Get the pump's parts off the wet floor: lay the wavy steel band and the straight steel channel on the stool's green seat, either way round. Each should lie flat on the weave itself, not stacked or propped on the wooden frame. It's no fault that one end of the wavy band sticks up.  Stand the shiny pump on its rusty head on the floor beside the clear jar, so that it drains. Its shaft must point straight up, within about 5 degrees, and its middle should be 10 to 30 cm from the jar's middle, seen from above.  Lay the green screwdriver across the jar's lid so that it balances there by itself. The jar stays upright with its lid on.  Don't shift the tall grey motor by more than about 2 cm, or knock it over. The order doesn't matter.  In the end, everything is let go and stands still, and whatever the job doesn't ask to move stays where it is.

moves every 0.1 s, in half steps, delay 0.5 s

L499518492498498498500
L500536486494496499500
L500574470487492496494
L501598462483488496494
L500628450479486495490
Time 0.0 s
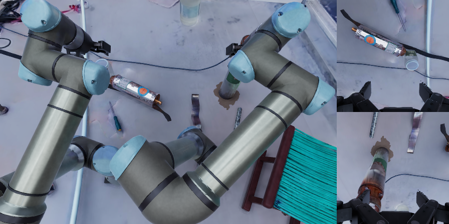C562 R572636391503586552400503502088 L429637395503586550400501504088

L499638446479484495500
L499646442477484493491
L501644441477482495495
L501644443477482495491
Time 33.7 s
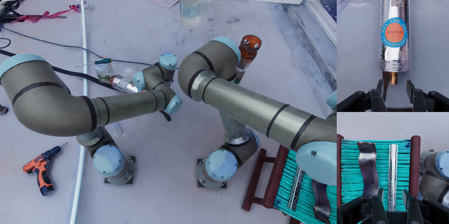C562 R614646280502600501413502549039 L488721395485598509549500587046

L492530503
L494524503
L496514500
L498508500
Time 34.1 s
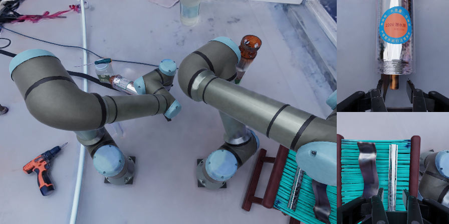C562 R614646280502600501413502549039 L487733395485598509548500588046

L498504500500500500460
L498502500500500500460
L498502500500500500460
L498502500500500502473
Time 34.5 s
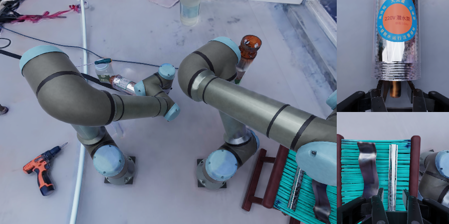C562 R614646280502600501413502549039 L487737396485599509548500588046

L498502500498500502479
L498502500498500502479
L498502500500500500479
L504484498497500494490
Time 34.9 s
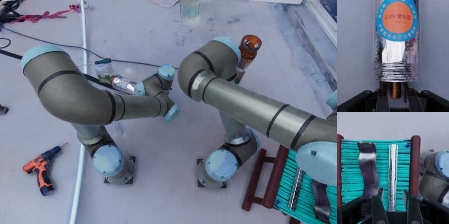C562 R614646280502600501413502549039 L487738396485599509548499588021

L509466495495500489490
L513426494487500475490
L515402494482500466490
L506380499479498460490
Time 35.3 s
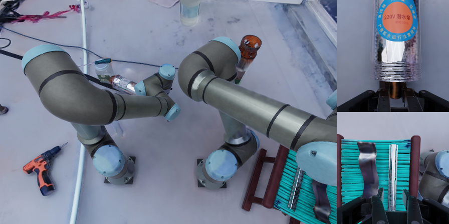C562 R614646280502600501413502549039 L487738396485598508548500588022

L500380502479500460490
L491380509481500460490
L487382512481500460490
L482382514479500460490
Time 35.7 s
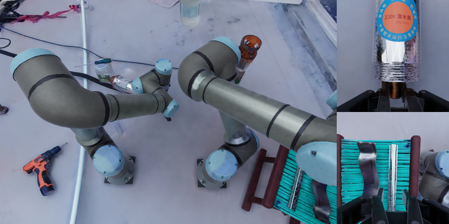C562 R614646280502600501413502549039 L488727394497600501548500588022

L478384515479500460490
L470388520479500460490
L466394520479500460490
L459396525479500458490
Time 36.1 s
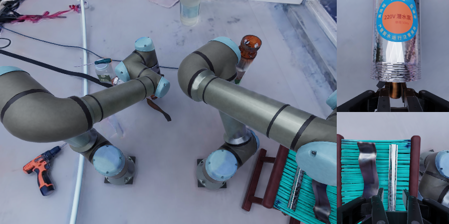C562 R614646280502600501413502549039 L487707395521597488548500588022

L457400528478500456490
L448408533476498455490
L444414535476498453490
L438426538476500453490
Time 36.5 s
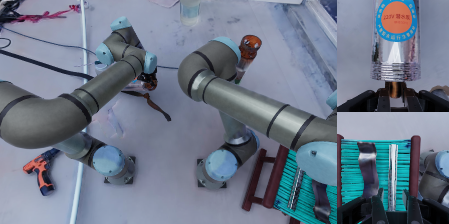C562 R614646280502600501413502549039 L481687398544587475548501588021

L438436538476500453490
L440454538479500458490
L442464535481498464490
L444474537487498473490
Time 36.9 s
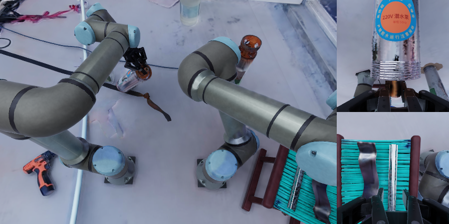C562 R614646280502600501413502549039 L472670403565566464548501588021

L446476539489498479490
L462480549492500485490
L475480558494500487490
L496484567495500489490
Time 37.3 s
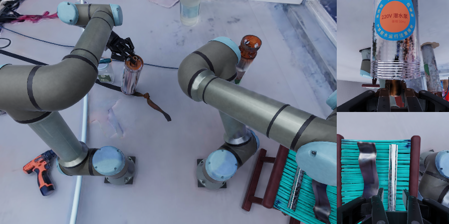C562 R614646280502600501413502549039 L461660409580541456548501588021

L508486567495498489490
L522492560497500492490
L525494551
L518498528
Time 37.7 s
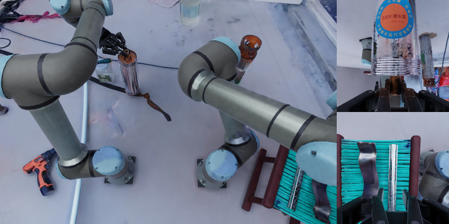C562 R614646280502600501413502549039 L454657417584529454548501588021

L508498513
hold
L500496500
L500496500
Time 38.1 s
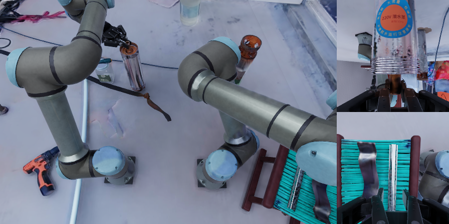C562 R614646280502600501413502549039 L456655428585524453548500588021

L500496500
L502496500
hold
hold
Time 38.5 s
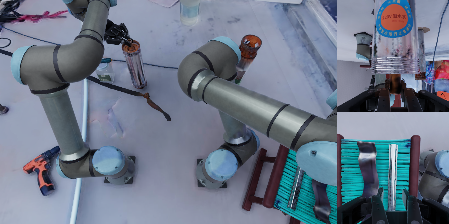C562 R614646280502600501413502549039 L457655430585524453548500588021

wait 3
L500508500500500504490
L500516500503500506490
L498518500
L500514500
L500506500
L500506500
hold
hold
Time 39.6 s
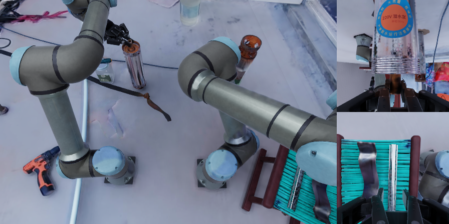C562 R614646280502600501413502549039 L457657430585526454548500588021

L498502500500500500514
L498502500500500500506
L498500500500500500513
L500500500500500500505
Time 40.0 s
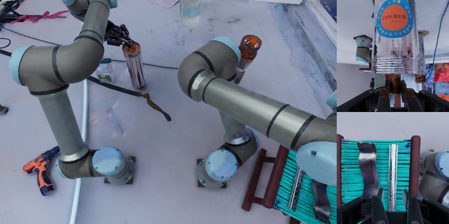C562 R614646280502600501413502549039 L457657430585526454548500588021

L500500500500500500511
L500500500500500500506
L500500500500500500506
L500498500
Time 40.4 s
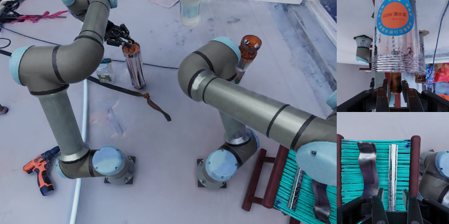C562 R614646280502600501413502549039 L457657430585526454548500588028

L489488505500500500509
L475478513500500500509
L453456526500500500530
L440442534498500500522
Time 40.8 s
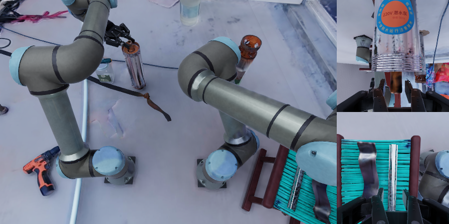C562 R614646280502600501413502549039 L457657430585526454548500588040

L440422534500500500532
L447416529500500500519
L464430519500500500517
L473450513498500500507
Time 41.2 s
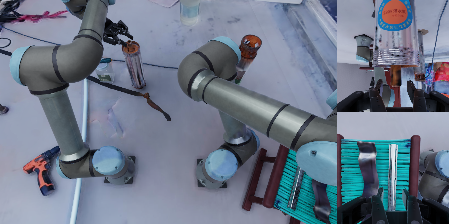C562 R614646280502600501413502549039 L453653432585527454548500588050

L489478505498500500505
L495492505
hold
hold
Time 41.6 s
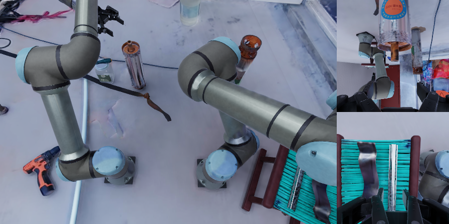C562 R614646280502600501413502549039 L443638437585527454548500588083

hold
hold
hold
hold
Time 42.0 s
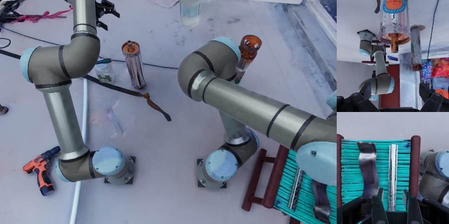C562 R614646280502600501413502549039 L442635438585526454548500588088

hold
hold
hold
hold
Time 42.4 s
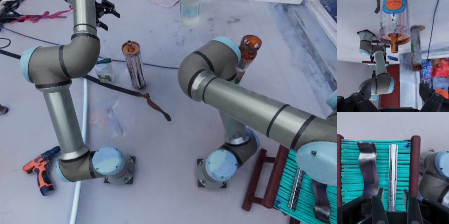C562 R614646280502600501413502549039 L442636438585526454548500588088

hold
hold
hold
hold
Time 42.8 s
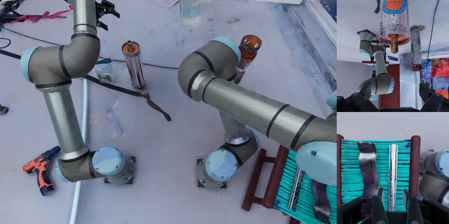C562 R614646280502600501413502549039 L442636438585526454548500588088

hold
hold
hold
hold
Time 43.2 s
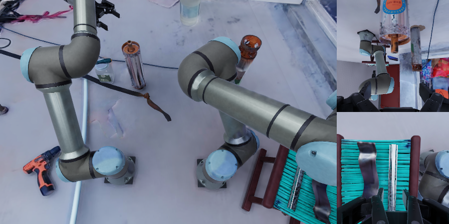C562 R614646280502600501413502549039 L442636438585526454548500588088

done
